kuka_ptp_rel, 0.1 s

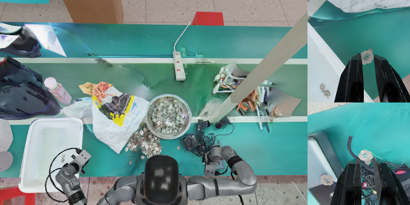R joints -33 -99 53 -19 -34 -49 38, 130 -243 75, -10 8 -99, 19 98 6, 15. L joints 50 53 60 -10 -15 11 -69, 113 375 123, 51 -19 -84, -60 -77 -19, 15. Camera 26 46 1149, 37 0 -93, 4 -100 2

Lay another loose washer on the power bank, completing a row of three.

R: PTP_REL {A1 0.52, A2 -0.63, A3 0.04, A4 2.76, A5 -3.36, A6 -1.49, A7 -4.01}
R: GRIP(0.0)
L: PTP_REL {A1 -1.50, A2 2.47, A3 -1.41, A4 6.22, A5 2.68, A6 -0.47, A7 2.23}
L: GRIP(0.0)
